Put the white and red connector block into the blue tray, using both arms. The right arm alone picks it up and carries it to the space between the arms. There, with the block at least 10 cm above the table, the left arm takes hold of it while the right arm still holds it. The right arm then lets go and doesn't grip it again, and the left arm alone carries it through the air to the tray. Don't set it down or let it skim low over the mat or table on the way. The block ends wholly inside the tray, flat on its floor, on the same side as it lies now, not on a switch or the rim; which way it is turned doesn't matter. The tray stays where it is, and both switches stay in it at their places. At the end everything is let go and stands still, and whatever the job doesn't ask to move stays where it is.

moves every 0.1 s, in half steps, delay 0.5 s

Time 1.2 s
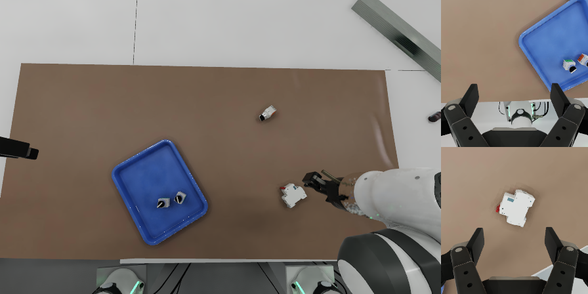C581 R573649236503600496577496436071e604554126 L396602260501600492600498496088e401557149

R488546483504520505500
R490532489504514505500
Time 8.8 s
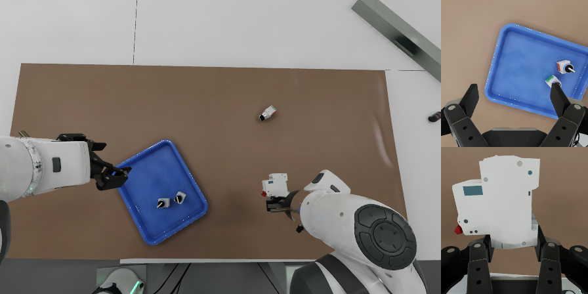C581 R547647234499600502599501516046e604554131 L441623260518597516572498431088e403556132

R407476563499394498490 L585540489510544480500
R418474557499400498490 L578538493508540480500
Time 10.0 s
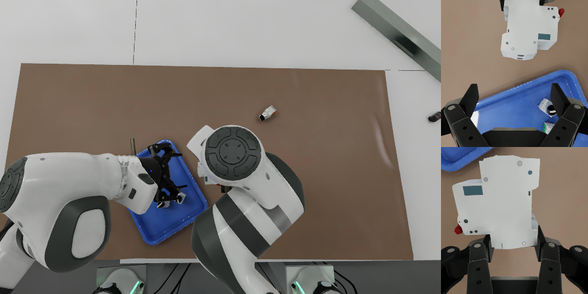C581 R505646257500600500491500600046e583563167 L478641254550586508518499402088e404556140

R510476505 L513494506
R509478503 L513494506
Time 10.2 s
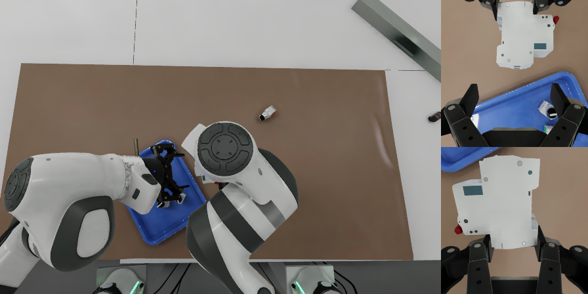C581 R503646258500600500487500599046e581564169 L479642254550586508517499402088e404556141

R507484502 L511496507
R506492500 L506498506
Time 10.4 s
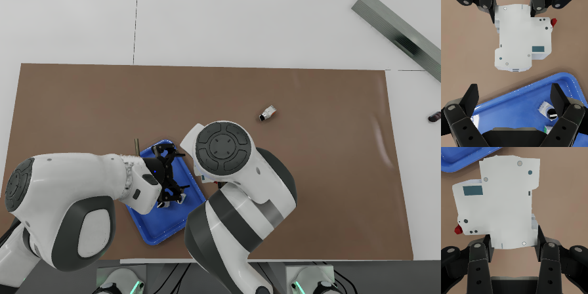C581 R503646259500600500486500599046e581564169 L479642254550586508517499401088e404556141

R506498500 L503498503
R506500498
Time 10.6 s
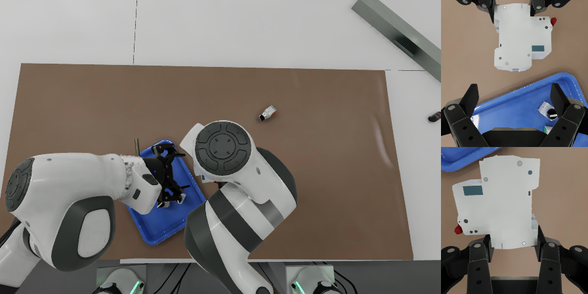C581 R503645259500600500486500599046e581564169 L479642254551586508517499401088e404556141

R503500497
R503500497
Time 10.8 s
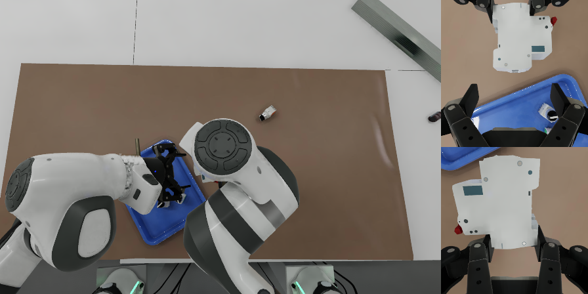C581 R503643259500600500485500599046e581564169 L480641254552585508516499401088e404556141

R501500496
R503500497
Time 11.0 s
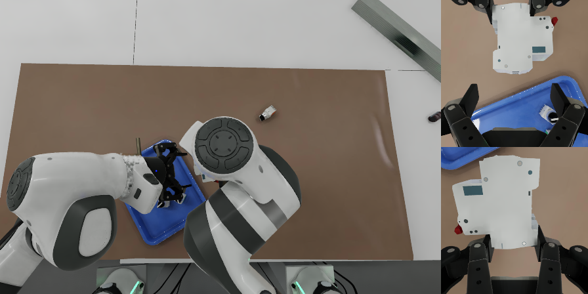C581 R503643259500600500485500599046e581564169 L481641255552585508516500401088e404556141

R503500497
R503500497
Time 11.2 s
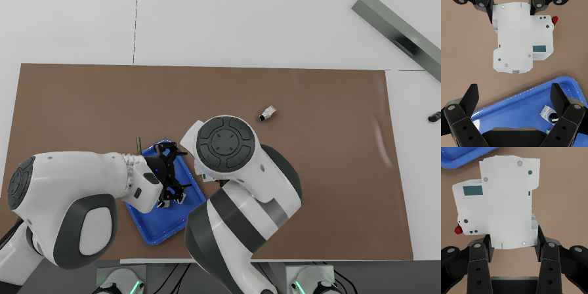C581 R504643260500600500485500599046e582564169 L481641255552585508516500401088e404556142

R503500497
R503500497
R503500497
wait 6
